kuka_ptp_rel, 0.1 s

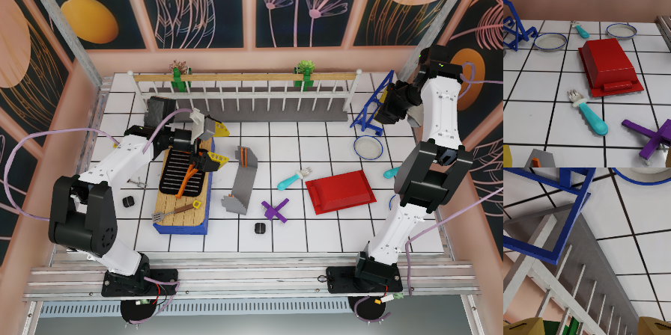R joints -18 112 112 -71 -22 98, 439 -378 195, 39 27 -88, -87 41 -26, 47. L joints -15 91 63 -22 68 47, 307 68 210, 0 -96 -29, -100 0 1, 74. Camera -164 1 945, 48 0 -88, -1 -100 0

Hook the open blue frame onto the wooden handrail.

R: PTP_REL {A1 -0.68, A2 2.39, A3 1.94, A4 -0.23, A5 -1.01, A6 1.57}
L: GRIP(74.4)
